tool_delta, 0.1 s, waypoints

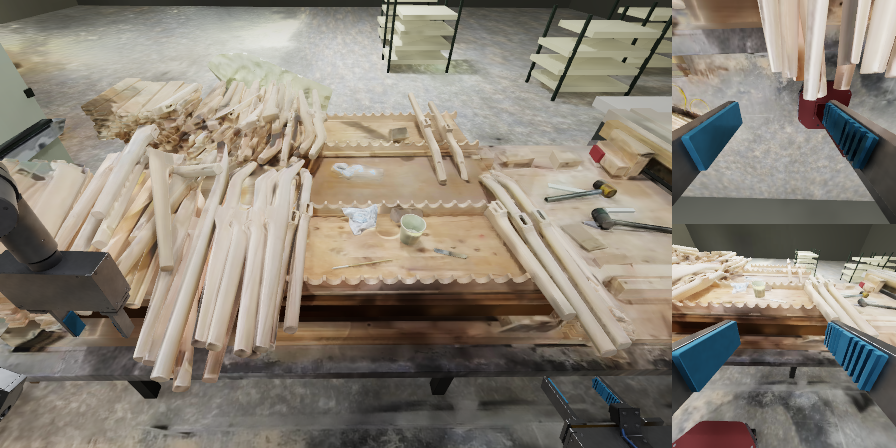R 390 537 213, 0 35 94, 100 -3 2, 74. L -394 492 291, -2 100 -1, 100 2 -1, 74. Base. Camera 717, 0 66 75, 100 -1 0

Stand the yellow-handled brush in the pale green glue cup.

R500500500 L500500500500500500500 B515503500
